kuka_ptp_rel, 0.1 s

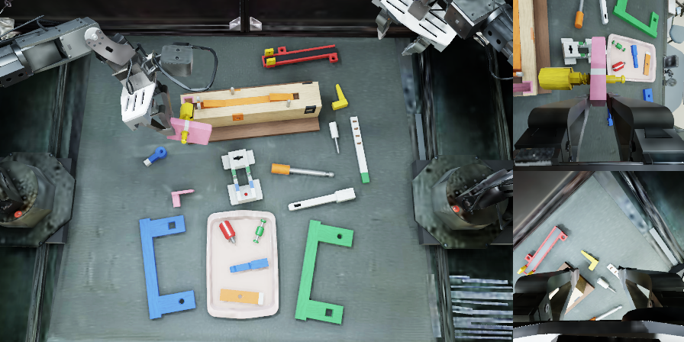R joints -58 -8 13 -1 80 72, 275 -290 225, 8 1 -100, -63 -78 -6, 45. L joints 36 -8 22 -36 69 37, 101 132 218, -36 -45 -82, -90 -5 43, 16. Camera -180 -17 993, 25 -1 -97, 1 -100 1

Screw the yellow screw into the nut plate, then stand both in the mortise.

R: PTP_REL {A1 -0.11, A2 -0.03, A3 0.07, A4 0.03, A5 -0.06, A6 -0.16}
R: GRIP(45.5)
L: PTP_REL {A1 0.57, A2 0.89, A3 -0.91, A4 0.06, A5 1.50, A6 -3.41}
L: GRIP(0.0)
